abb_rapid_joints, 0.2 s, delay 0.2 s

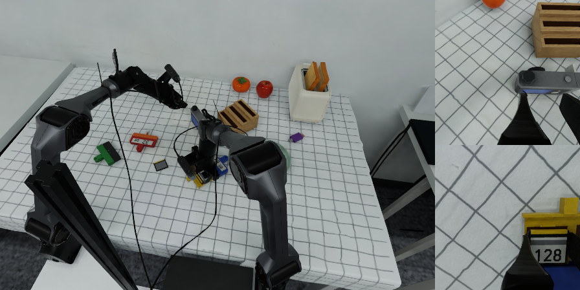R joints 34 115 -77 12 58 -102, 282 -52 25, -11 12 -99, 74 67 0, 45. L joints -13 124 -106 -38 46 56, 521 73 139, 41 -54 -73, -78 -63 2, 40. Camera -158 -172 766, 61 9 -78, 16 -99 1
T_ROB_R: MoveAbsJ [34.3,115.0,-76.8,12.1,57.9,-102.3], vmax, fine, tool0;
T_ROB_R: g_MoveTo 44.9;
T_ROB_L: MoveAbsJ [-13.1,123.6,-105.7,-37.8,45.8,55.8], vmax, fine, tool0;
T_ROB_L: g_MoveTo 40.3;

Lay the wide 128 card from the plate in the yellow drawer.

T_ROB_R: MoveAbsJ [34.5,115.7,-77.1,12.2,57.6,-102.8], vmax, fine, tool0;
T_ROB_R: g_MoveTo 0.0;
T_ROB_L: g_MoveTo 39.5;
